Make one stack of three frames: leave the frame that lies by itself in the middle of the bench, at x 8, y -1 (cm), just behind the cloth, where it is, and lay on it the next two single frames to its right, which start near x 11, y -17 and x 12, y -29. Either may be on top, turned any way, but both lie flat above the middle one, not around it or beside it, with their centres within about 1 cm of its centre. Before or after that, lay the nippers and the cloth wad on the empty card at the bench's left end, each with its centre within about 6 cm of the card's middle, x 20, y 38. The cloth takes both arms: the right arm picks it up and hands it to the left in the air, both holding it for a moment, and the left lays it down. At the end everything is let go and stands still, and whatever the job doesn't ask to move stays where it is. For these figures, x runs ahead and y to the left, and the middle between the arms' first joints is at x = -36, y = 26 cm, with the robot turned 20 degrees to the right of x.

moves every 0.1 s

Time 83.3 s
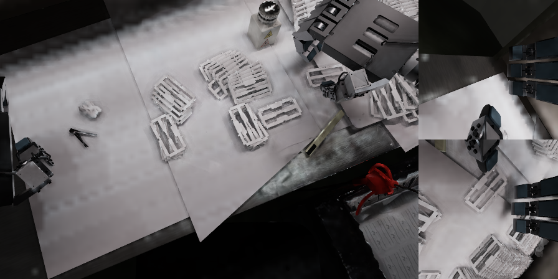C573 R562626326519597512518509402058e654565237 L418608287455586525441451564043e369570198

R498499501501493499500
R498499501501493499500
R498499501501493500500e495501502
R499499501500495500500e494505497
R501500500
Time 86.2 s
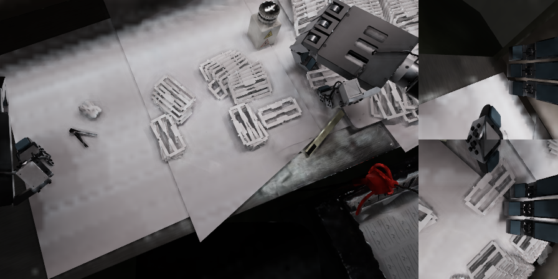C573 R562632326520597514522509403039e649569234 L418608287455586525441451564043e369570198

R500486501
R501486501
R501486501
R501488501
R501493501
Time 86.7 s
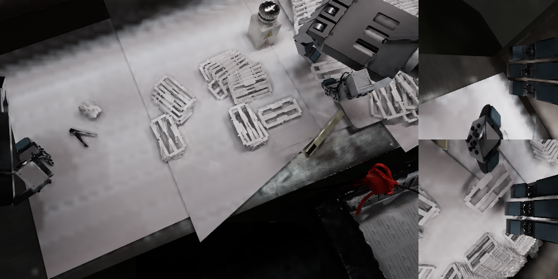C573 R562624326520597515522510403039e654565236 L418608287455586525441451564043e369570198

R501498501
Re498503497
Re498503497
hold
hold
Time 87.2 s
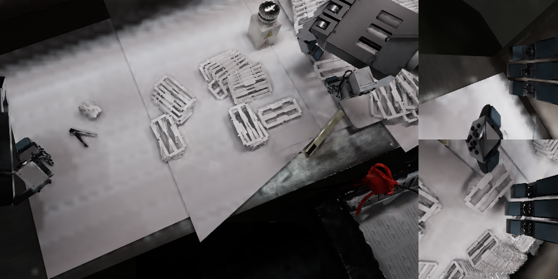C573 R563624327521597515522510403039e654565236 L418608287455586525441451564043e369570198

hold
hold
hold
hold
hold
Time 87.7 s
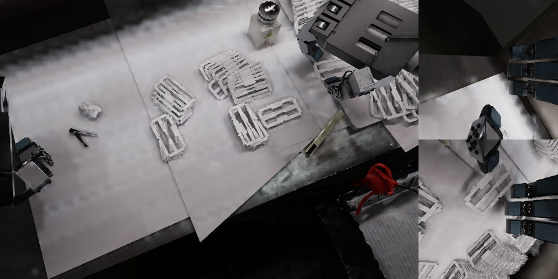C573 R564625327521597515522510403039e653566236 L418608287455586525441451564043e369570198

R479496488500497500500e496500503
R441490463501490501500e489500507
R434488456502488502500e486501507
R465493476501493502500e492501503
R491498494
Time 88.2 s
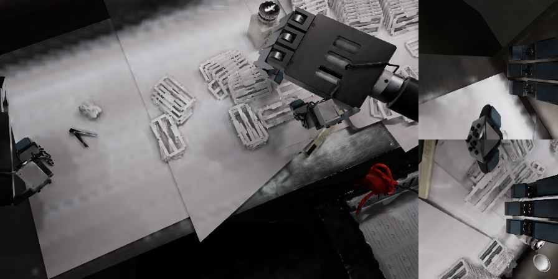C573 R542621312516597519535512407039e649566238 L418608287455586525441451564043e369570198

hold
hold
hold
R491507492499500499500e495502500
R472518475499498498500e483509497
R468519472499497498500e480511495
